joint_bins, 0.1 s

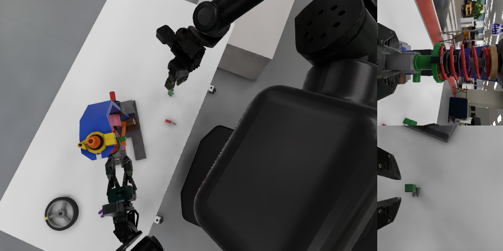R joints -36 -70 73 -106 -137 16 -39, 330 -253 84, 15 25 -96, -46 -84 -29, 31. L joints 1 32 -32 -76 21 -24 -30, 408 70 132, 56 -81 -20, -82 -57 0, 26. Camera 161 16 958, 7 -16 -98, -93 -38 0

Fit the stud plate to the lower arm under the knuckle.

128 128 128 128 128 128 128 85 128 128 128 128 128 128 128 0
